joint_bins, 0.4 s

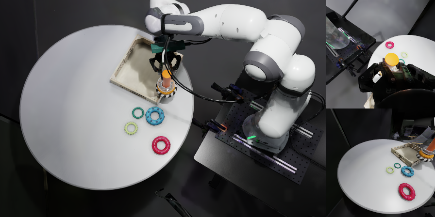R joints -9 17 2 -110 29 91 35, 479 70 254, -44 55 -71, 78 63 1, 39. Camera 237 503 1419, 15 -25 -96, -86 -52 0

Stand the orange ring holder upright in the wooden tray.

124 156 127 169 127 116 132 73
